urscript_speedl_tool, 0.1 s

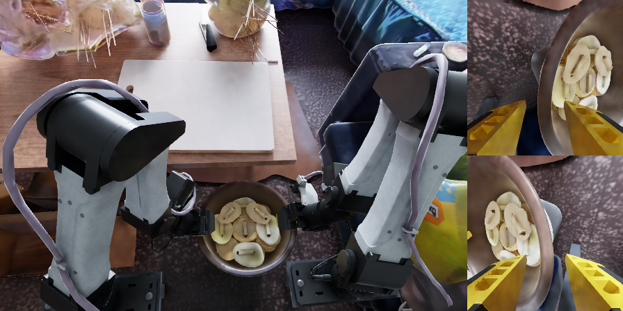R 182 692 146, -42 91 2, 90 42 6, 55. L -68 695 133, 41 91 5, 91 -41 3, 53. Camera 983, 3 89 45, 100 -4 0

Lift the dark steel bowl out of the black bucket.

speedl(in_tool([0.000, 0.000, 0.000, 0.00, 0.00, 0.00]), a=5) # right
rq_move(119) # right
speedl(in_tool([0.000, 0.000, 0.000, 0.02, 0.02, 0.01]), a=5) # left
rq_move(125) # left
